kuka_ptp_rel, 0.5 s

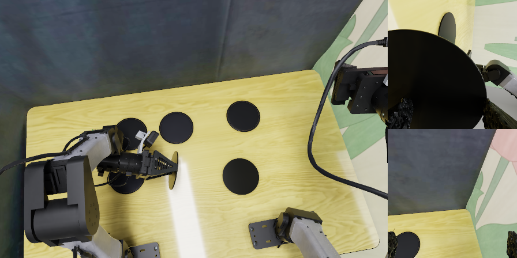R joints -22 62 97 -64 -6 -12, 260 -315 438, 84 -23 -48, -20 -97 12, 93. L joints -3 110 53 -61 68 29, 219 60 85, -24 -91 -33, -7 -32 94, 61. Camera 67 22 824, 33 -6 -94, -18 -98 0

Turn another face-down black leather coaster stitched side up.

R: GRIP(93.4)
L: PTP_REL {A1 6.30, A2 1.44, A3 5.35, A4 -9.36, A5 -5.78, A6 7.30}
L: GRIP(46.4)
